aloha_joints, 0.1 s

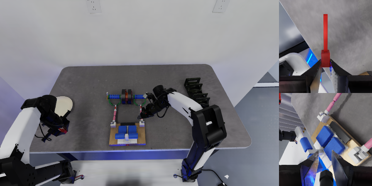R joints 23 96 68 -49 -49 -10, 264 -59 138, -16 75 -64, 52 -49 -70, 20. L joints 12 69 59 -78 2 -52, 184 330 143, 2 -4 -100, 89 -45 4, 14. Camera -126 -53 815, 64 -1 -76, -1 -100 0
[0.212, 1.208, 1.032, -1.357, 0.038, -0.900, 0.16, 0.396, 1.683, 1.183, -0.855, -0.858, -0.176, 0.23]

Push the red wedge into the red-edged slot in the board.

[0.096, 1.119, 0.986, -1.405, 0.035, -0.927, 0.00, 0.390, 1.642, 1.135, -0.738, -0.811, -0.042, 0.22]
